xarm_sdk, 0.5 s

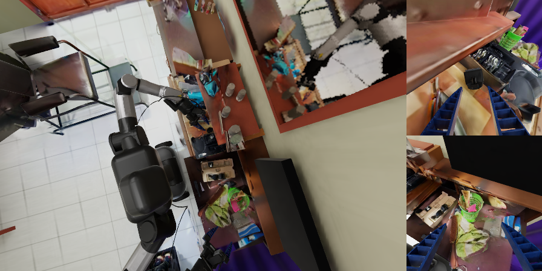R 240 -420 337, 74 30 -60, 37 -93 0, 102. L 376 187 189, 40 -78 -48, -76 -57 30, 46. Camera 300 3 1360, 3 11 -99, 93 -36 -1
right.set_servo_cartesian([239.6, -420.1, 337.1, -179.9, -53.4, 21.8])
right.set_gripper_position(850)
left.set_servo_cartesian([376.1, 187.3, 188.9, 148.2, -55.6, -26.1])
left.set_gripper_position(386)

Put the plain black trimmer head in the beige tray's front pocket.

left.set_servo_cartesian([379.4, 178.6, 182.5, 147.1, -56.5, -24.7])
left.set_gripper_position(401)
